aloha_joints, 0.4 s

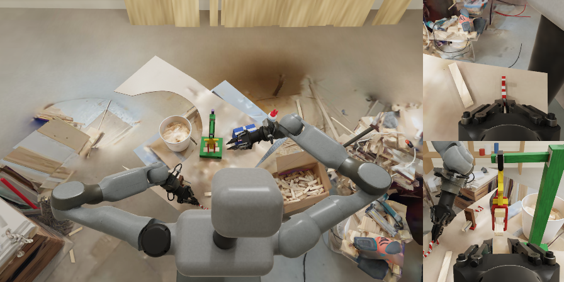R joints 48 28 -85 101 69 -11 -55, 436 -40 209, -5 83 -56, 100 6 1, 27. L joints 138 20 -76 -124 -33 1 48, 209 107 23, -28 -63 -73, -91 42 -1, 6. Camera -119 35 1295, 47 0 -88, 0 -100 -1
[2.404, 0.341, -1.328, -2.165, -0.567, 0.013, 0.834, 0.07, 0.831, 0.497, -1.481, 1.761, 1.213, -0.191, -0.966, 0.30]

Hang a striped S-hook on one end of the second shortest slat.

[2.399, 0.340, -1.331, -2.165, -0.569, 0.012, 0.838, 0.00, 0.811, 0.504, -1.494, 1.759, 1.317, -0.256, -1.062, 0.52]
